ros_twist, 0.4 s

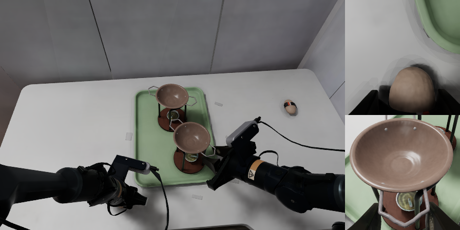R 237 -96 136, 60 55 -58, 62 -78 -10, 37. L 184 150 19, 16 -6 -98, -33 -94 0, 46. Camera -10 24 699, 56 -4 -83, -8 -100 0

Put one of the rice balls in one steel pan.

right_twist: {linear: {x: 0.001, y: 0.001, z: 0.002}, angular: {x: 0.00, y: 0.01, z: -0.01}}
right_gripper: {position: 0.015}
left_twist: {linear: {x: 0.000, y: 0.000, z: 0.000}, angular: {x: 0.00, y: 0.00, z: 0.00}}
left_gripper: {position: 0.022}
